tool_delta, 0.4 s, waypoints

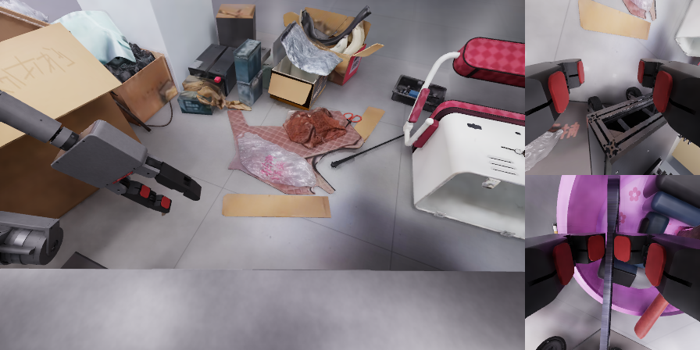R 763 871 -121, -5 100 3, 25 4 -97, 2. L -241 595 323, 54 84 0, 84 -54 0, 106. Base. Camera 969, 0 82 57, 100 0 0

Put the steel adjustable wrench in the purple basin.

R499501506500500500498 L500500500
